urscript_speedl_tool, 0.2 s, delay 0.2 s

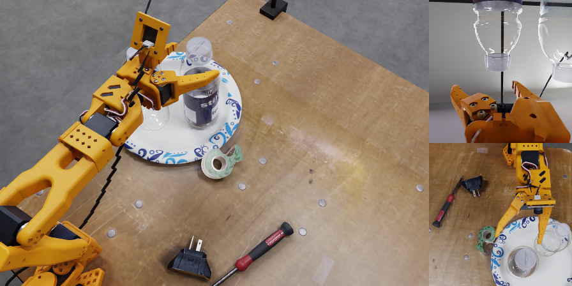R -41 369 330, 51 8 85, -86 0 51, 67. Camera 577, 1 89 46, 100 -1 0

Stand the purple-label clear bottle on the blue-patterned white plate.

speedl(in_tool([0.003, 0.001, 0.003, 0.00, 0.00, 0.00]), a=5)
rq_move(93)
